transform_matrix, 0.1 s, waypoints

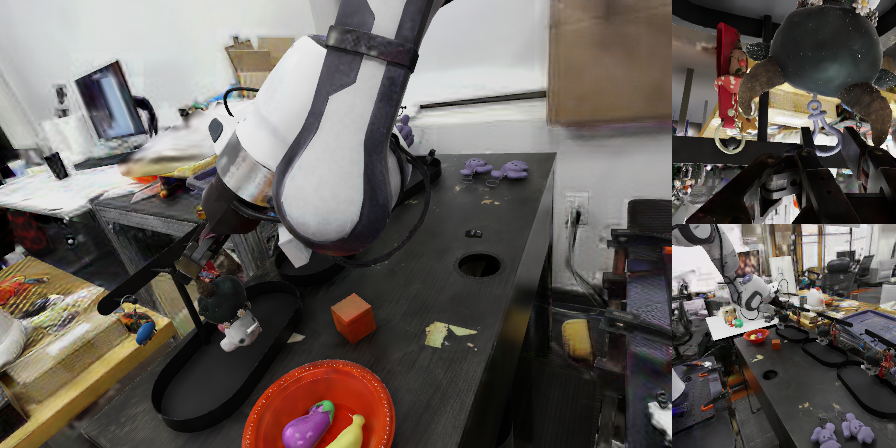R 695 288 192, 71 28 -65, -37 93 0, 28. Camera 243 539 449, 54 -70 -46, -84 -50 -22
matrix: -0.600 -0.375 0.707 0.695 -0.246 0.927 0.283 0.288 -0.761 -0.003 -0.648 0.192; gripper: 0.028

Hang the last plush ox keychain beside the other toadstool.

matrix: -0.573 -0.368 0.732 0.707 -0.231 0.930 0.286 0.288 -0.786 -0.005 -0.618 0.194; gripper: 0.000
